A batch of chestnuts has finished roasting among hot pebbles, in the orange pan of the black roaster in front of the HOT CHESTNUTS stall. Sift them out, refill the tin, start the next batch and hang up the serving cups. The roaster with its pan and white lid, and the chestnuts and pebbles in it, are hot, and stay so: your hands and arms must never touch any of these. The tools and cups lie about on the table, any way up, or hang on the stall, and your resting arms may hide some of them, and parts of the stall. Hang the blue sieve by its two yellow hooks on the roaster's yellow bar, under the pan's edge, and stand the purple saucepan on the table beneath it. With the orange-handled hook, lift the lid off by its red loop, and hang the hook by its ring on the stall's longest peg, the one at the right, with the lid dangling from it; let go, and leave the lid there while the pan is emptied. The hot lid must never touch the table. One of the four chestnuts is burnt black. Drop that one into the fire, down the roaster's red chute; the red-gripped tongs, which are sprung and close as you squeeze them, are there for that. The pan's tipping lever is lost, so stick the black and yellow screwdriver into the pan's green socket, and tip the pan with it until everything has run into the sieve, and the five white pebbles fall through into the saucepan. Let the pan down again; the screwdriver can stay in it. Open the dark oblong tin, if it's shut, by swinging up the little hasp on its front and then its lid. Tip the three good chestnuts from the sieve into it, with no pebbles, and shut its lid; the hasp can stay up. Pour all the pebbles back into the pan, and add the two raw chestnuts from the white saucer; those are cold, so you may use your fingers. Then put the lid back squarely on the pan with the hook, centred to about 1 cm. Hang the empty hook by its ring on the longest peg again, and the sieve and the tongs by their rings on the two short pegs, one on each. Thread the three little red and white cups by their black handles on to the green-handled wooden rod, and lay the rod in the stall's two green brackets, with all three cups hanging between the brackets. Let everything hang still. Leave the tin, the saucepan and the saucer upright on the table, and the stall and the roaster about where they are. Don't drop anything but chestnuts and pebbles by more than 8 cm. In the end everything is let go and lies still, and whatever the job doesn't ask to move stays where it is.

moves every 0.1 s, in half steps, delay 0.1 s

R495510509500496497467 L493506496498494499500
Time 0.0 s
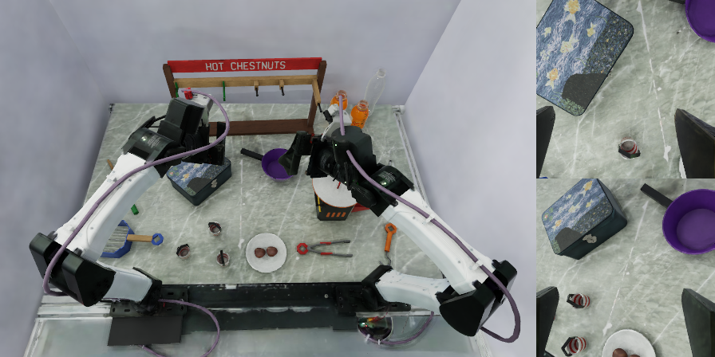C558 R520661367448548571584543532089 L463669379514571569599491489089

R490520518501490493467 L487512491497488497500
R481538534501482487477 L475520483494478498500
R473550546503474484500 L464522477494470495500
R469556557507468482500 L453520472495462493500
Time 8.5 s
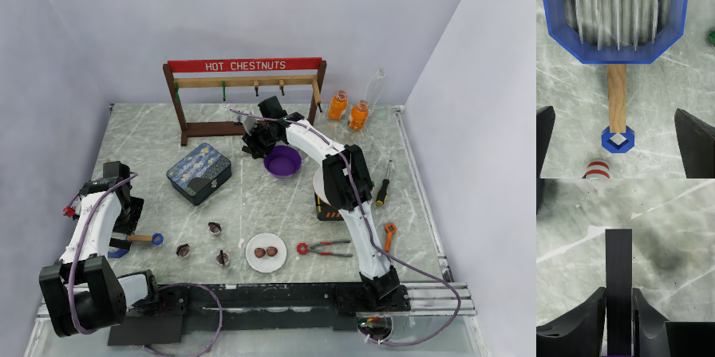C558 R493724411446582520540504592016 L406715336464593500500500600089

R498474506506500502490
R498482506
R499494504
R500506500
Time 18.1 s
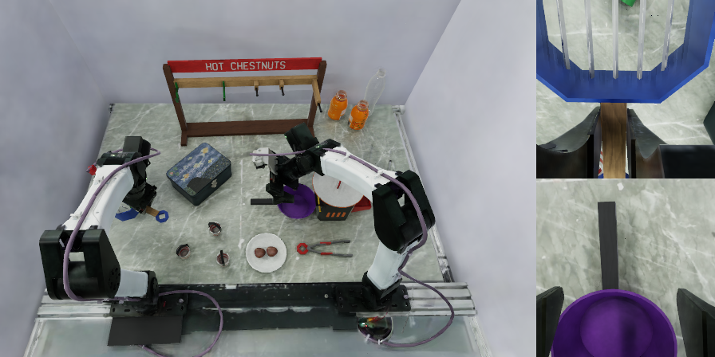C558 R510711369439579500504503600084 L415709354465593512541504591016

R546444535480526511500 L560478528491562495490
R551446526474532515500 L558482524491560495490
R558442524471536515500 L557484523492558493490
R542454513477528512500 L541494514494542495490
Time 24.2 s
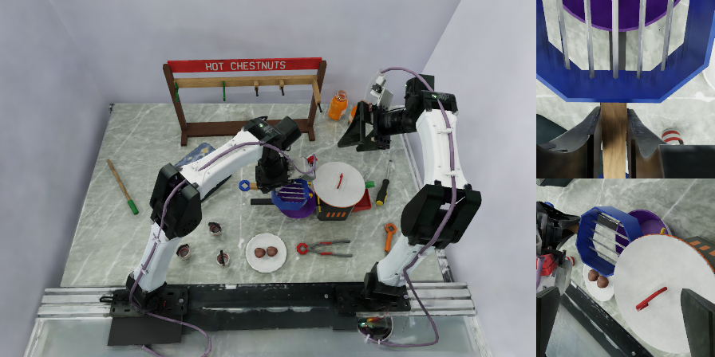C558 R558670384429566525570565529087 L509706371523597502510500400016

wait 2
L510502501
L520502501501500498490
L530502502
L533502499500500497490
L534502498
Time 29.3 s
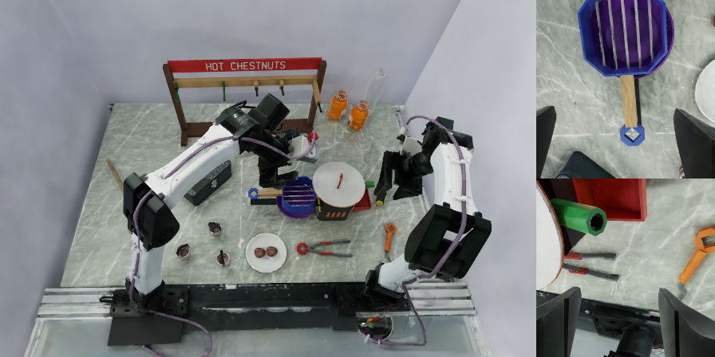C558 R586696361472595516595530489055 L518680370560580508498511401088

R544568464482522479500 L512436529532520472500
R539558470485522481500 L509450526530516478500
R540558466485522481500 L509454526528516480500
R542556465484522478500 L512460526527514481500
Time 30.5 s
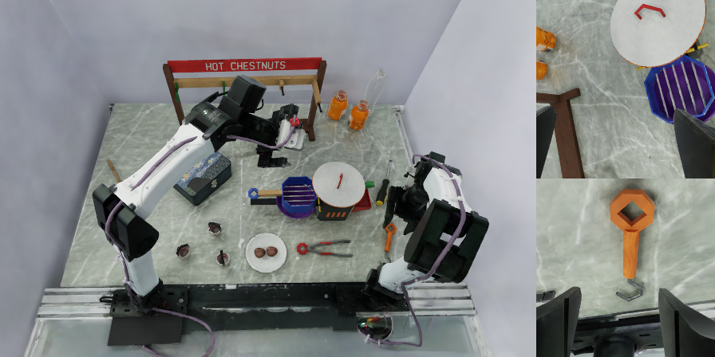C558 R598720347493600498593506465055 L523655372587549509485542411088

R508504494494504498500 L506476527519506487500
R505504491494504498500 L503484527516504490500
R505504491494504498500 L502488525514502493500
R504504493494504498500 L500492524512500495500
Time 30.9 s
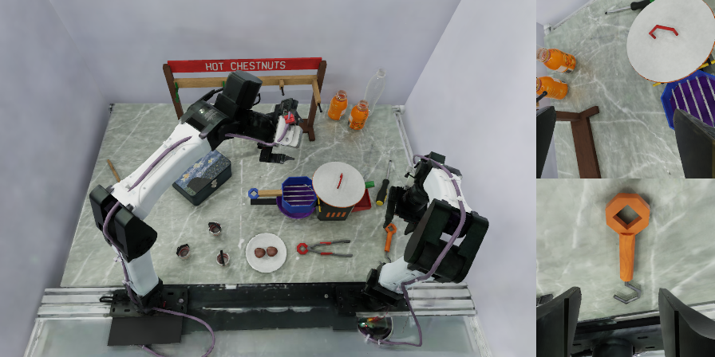C558 R599721347495600498593504464055 L524649372591541507484549414088

R501504493494502500500 L500492524514500496500
R500504494 L502490525515500495500
R498502496 L499488526514500493500
L499494526512498495500
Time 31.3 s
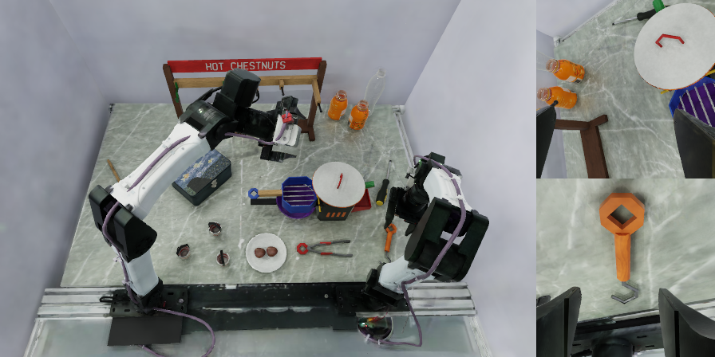C558 R600721346495600496593503463055 L525647372593537505484552416088

L497500524510496498500
L497508524507496501500
L497510524507494504500
L496514526506494505500
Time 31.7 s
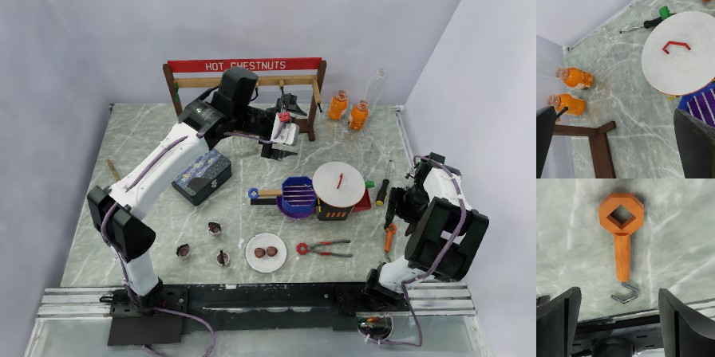C558 R600722346495600496593503463055 L525645372594534504484555418088

L496514526506492505500
L495514524505492504500
L496514523502492504500
L499514520502494504500
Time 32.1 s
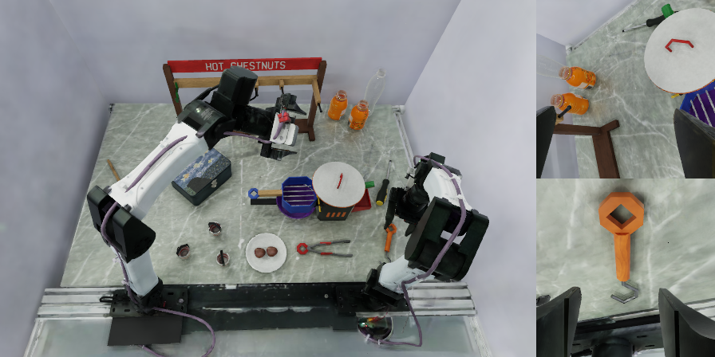C558 R599722346495600496593503463055 L524645373594534505484556419088

L501514514
L503512508
L503512505
L503508503
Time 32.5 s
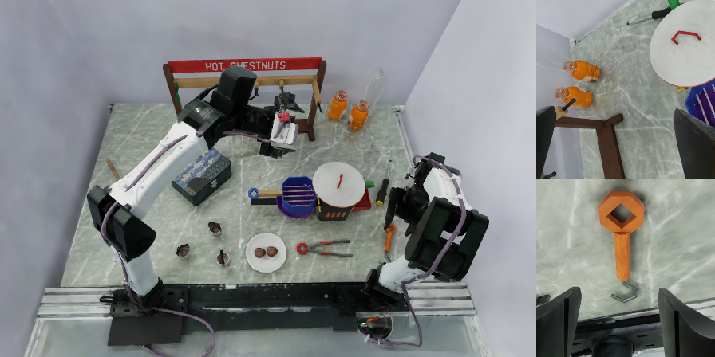C558 R599722346495600496593503463055 L524645375593535508485557419088

L503504500
hold
L501498498
L500496497
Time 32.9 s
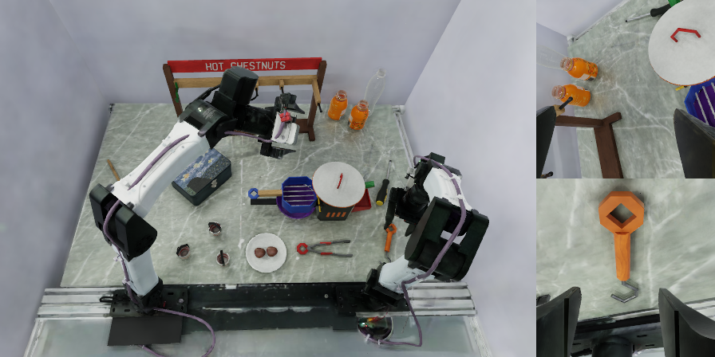C558 R599722346495600496593503463055 L524647376593536508485557419088

L501496496
L500496497
L500496497
L500496497
L500496497
L500496497
R500514497501500498490
R498528490501502498490
R493550481500502500493
R488568474
R490566478
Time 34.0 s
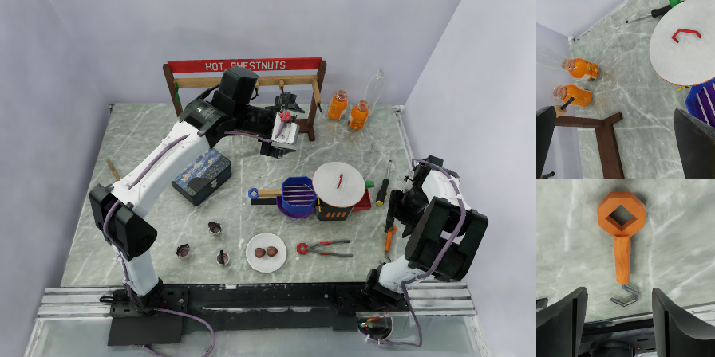C558 R599725344495600495593503463045 L524646376593535508485557419088

R496556489
R500546494
R501542496
R500532494
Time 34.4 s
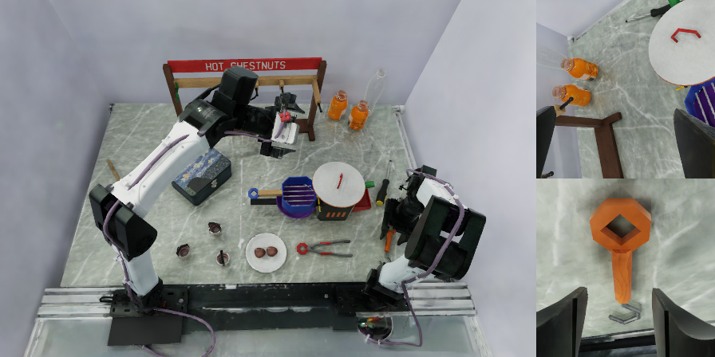C558 R598732342495600495593503463045 L524646376593536508485557419088

R500524494
R500516494
R498514493
R498514490
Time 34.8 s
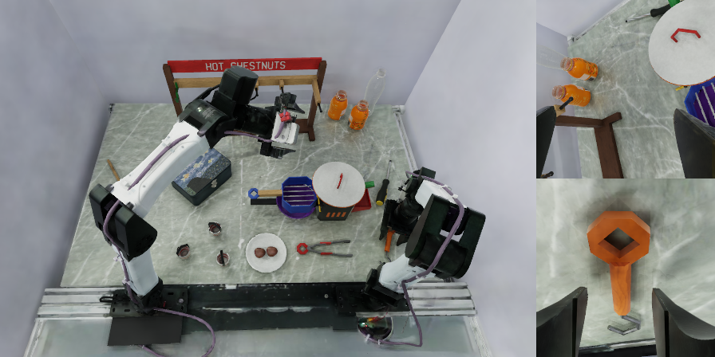C558 R598733343495600496593503463045 L524646376593536508485557419088

R496514489
R496512489497502500460
R498508493500502500460
R501504498500502500468
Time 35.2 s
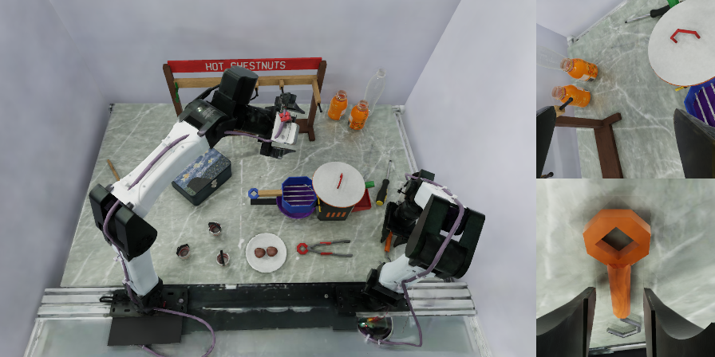C558 R597735341495600495593503462023 L524646375593536508485557419088

R500502500500502500487
R500502500500500500487
R500502500501500498487
R500486500
R500472500
R500452500
R502432501
R503436505
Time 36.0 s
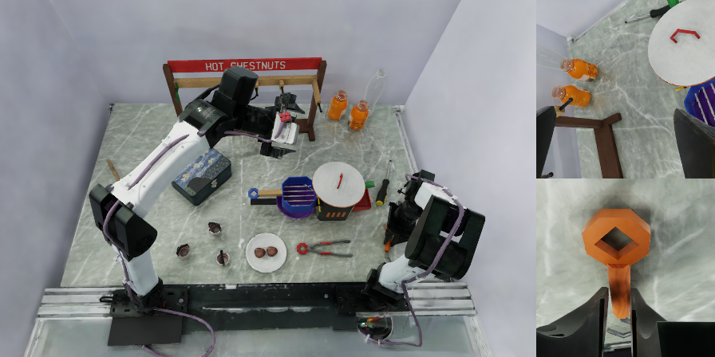C558 R597734341495600495593503462013 L524646375593536508485557419088

R503452505
R498470499
R498478496
R500480500
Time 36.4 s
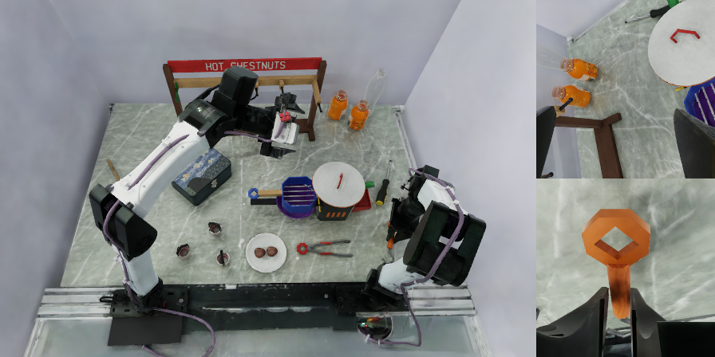C558 R598729341495600496593503462013 L524646375593536508485557419088

R502480504
R503482505
R503484508
R502492504
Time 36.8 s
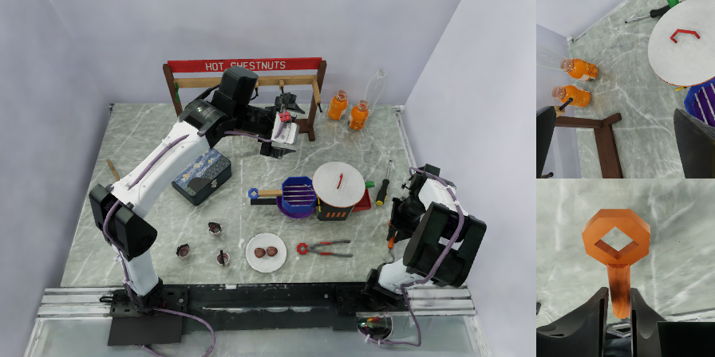C558 R598727341495600496593503462013 L524646375593536508485557419088

hold
hold
hold
hold
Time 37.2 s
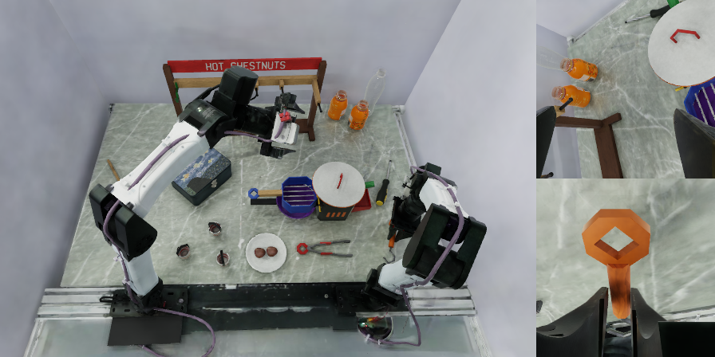C558 R598726342495600497592503462014 L524646375593536508485557419088

R500496503505502497490
R499490507511502494490
R499482513519502490490
R497478516525500487490
R491476516527500487490
R489476519527498487490
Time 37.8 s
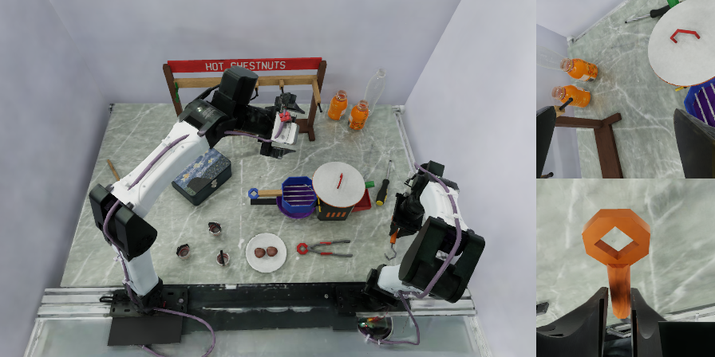C558 R598722344500600507592502461014 L524646375593536508485557419088

R483462528533498484490
R480450538538498480490
R472440542544498480490
R468434546548500478490
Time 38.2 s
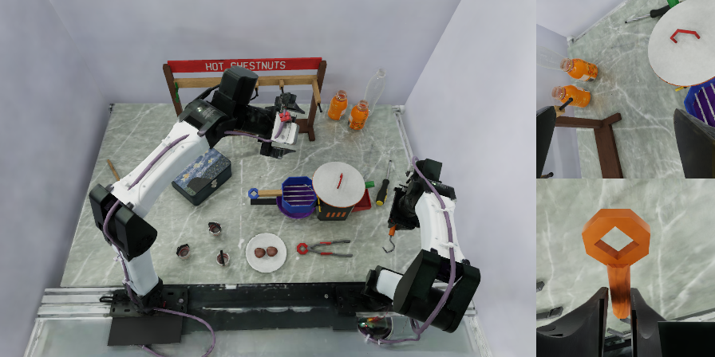C558 R595713347508597525593501464014 L524646375593536508485557419088

R470444540543502481490
R474454539539504483490
R481466537536506486490
R484472539536506486490
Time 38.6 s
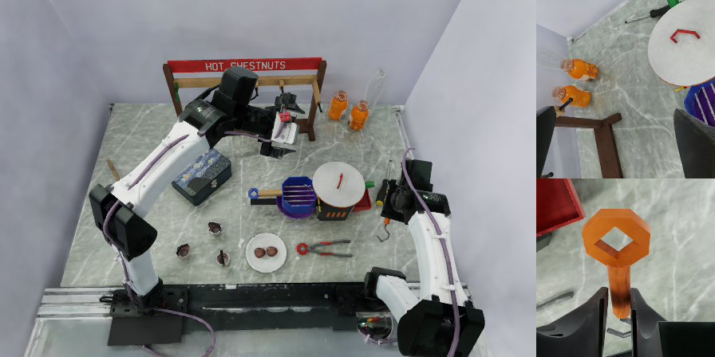C558 R588703351515588545594500467014 L524646375593536508485557419088

R482470542541506483490
R481466547548504481490
R482456548554506478490
R488444548558508479490
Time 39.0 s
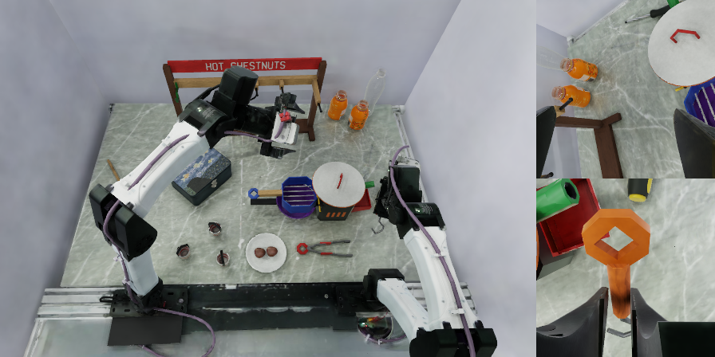C558 R583698354520577561595499469014 L524646375593536508485557419088

R492426543561510479490
R494414537562510480490
R494400532562510480490
R492390527561510482490
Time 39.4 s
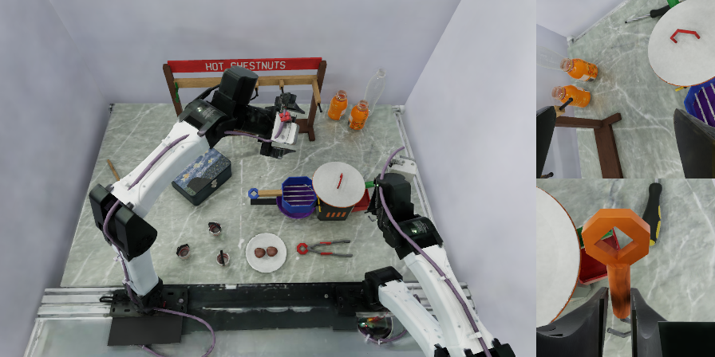C558 R579688357524556579596499471014 L524646375593536508485557419088

R482392532561510484490
R471398536561510484490
R460422542559508487490
R458446543553510491490
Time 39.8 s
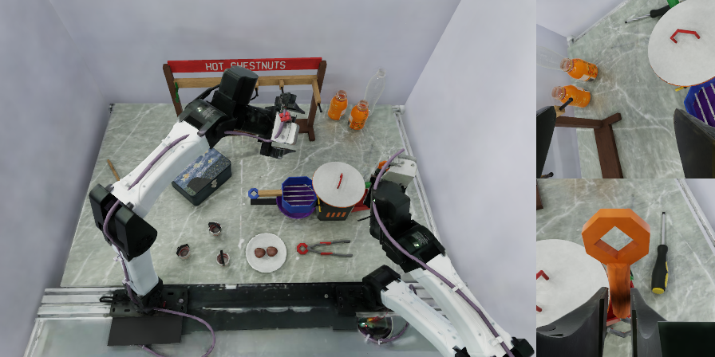C558 R573674360525530592596501474014 L524646375593536508485557419088

R468464536542510494490
R471476533533510499490
R475484526526508501490
R473492522521506503490
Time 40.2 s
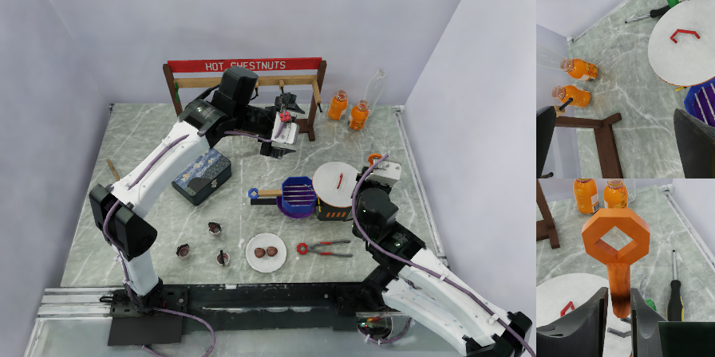C558 R567670364527513595596501473014 L524646375593536508485557419088

R480498514516504500490
R484504512511504499490
R488506508508502499490
R485512508506502500490
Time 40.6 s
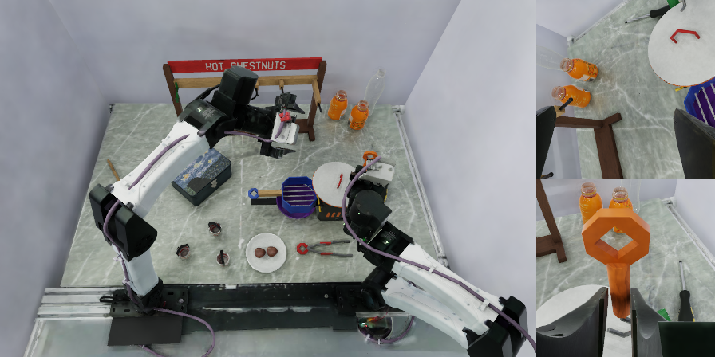C558 R564670366528507596596503471014 L524646375593536508485557419088

R483518507
R483520507
R485522508
R490518505
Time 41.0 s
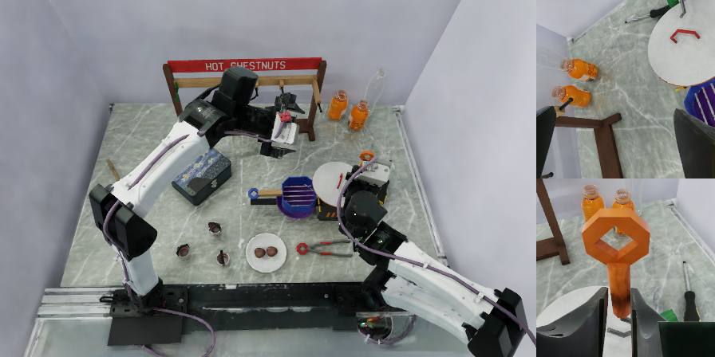C558 R563671367529506595596504471014 L524646375593536508485557419088

R492514503
R493510502
R493510502
R496510502
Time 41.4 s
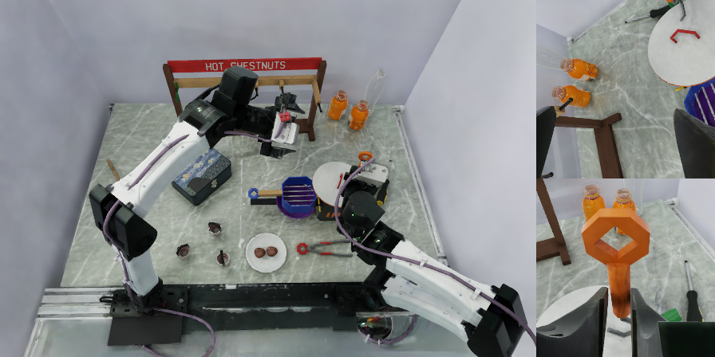C558 R562672367529506595595505470014 L524646375593536508485557419088

R496512502
R496510502
R496506502
hold
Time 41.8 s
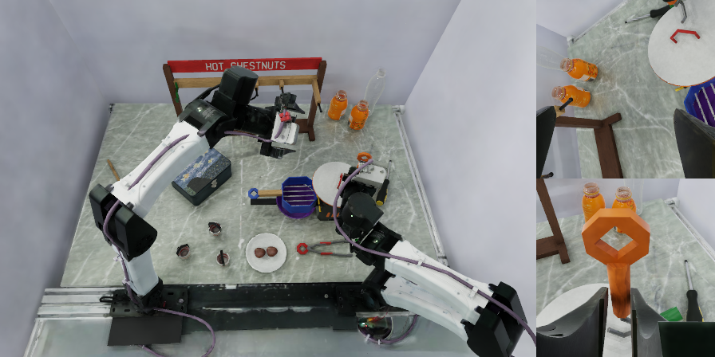C558 R562673368529506595596503471014 L524646375593536508485557419088

hold
hold
hold
hold
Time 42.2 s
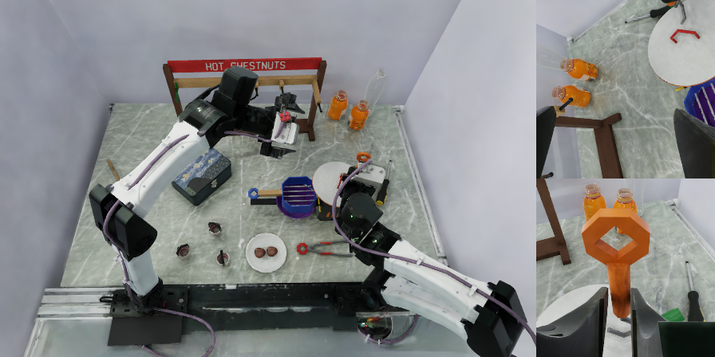C558 R561673368529505596596504471014 L524646375593536508485557419088

hold
R492502503
R482502508499498502490
R474502512
R468500515
R468488515503498505490
R468478515505500510490
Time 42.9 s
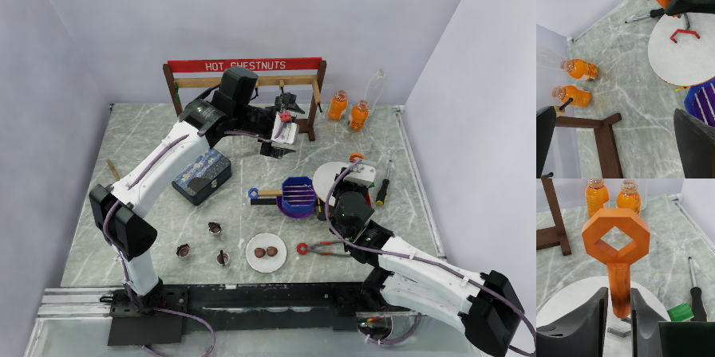C558 R558676369529507596596499471014 L524646375593536508485557419088

R474466512503498508490
R481456510503498508490
R490448505503498508490
R496444502505500507490
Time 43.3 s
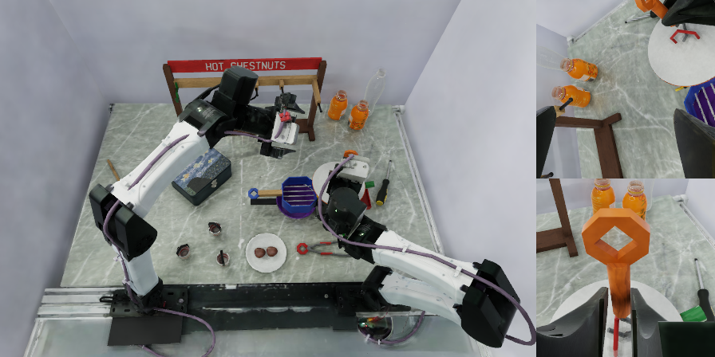C558 R555674371528508596596499472014 L524646375593536508485557419088

R497444500503500505490
R499442502
R500438500
R501436498
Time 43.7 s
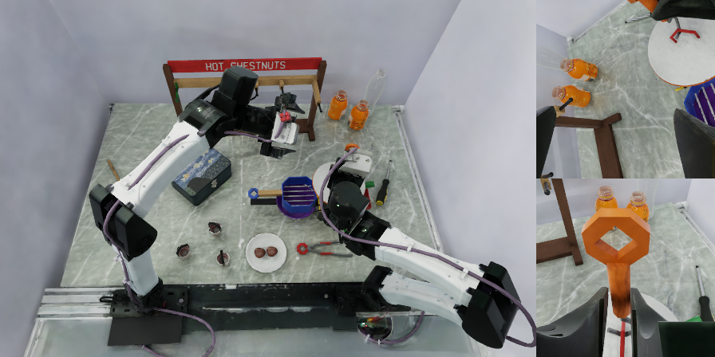C558 R554668371528507596596501472014 L524646375593536508485557419088

R503448497
R503462497503500505490
R503474497
R501478498503500505490
